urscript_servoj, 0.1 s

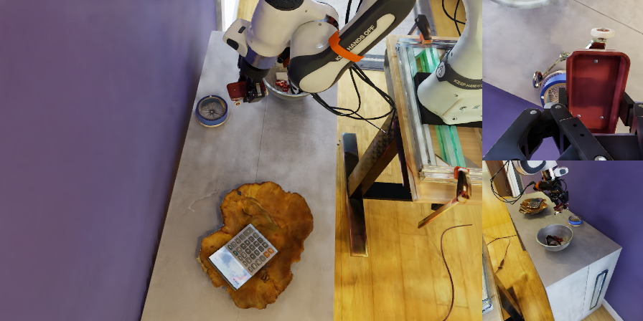R joints 52 24 -41 -133 16 162 -19, 563 67 139, 21 -13 -97, -33 93 -19, 51. Camera 531 664 899, 3 -45 -89, -100 -8 0
servoj([0.9090, 0.4221, -0.7071, -2.3258, 0.2847, 2.8316, -0.3282])
rq_move(105)

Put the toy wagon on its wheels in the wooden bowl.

servoj([1.1329, 0.4676, -0.8387, -2.3160, 0.2692, 2.7404, -0.0101])
rq_move(224)
